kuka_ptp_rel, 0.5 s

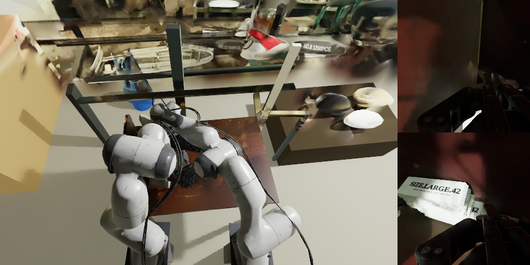R joints 30 70 13 -55 51 111 78, 487 376 56, -51 69 -51, 86 45 -25, 2. L joints -27 19 15 -152 64 125 -81, 317 358 38, -8 83 -56, -9 55 83, 7. Camera -111 11 1247, 51 0 -86, 1 -100 1

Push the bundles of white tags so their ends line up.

R: PTP_REL {A1 0.49, A2 4.40, A3 0.08, A4 4.40, A5 -0.40, A6 -0.15, A7 -0.15}
R: GRIP(1.6)
L: PTP_REL {A1 0.12, A2 2.32, A3 0.16, A4 1.08, A5 0.63, A6 1.05, A7 -1.01}
L: GRIP(6.8)
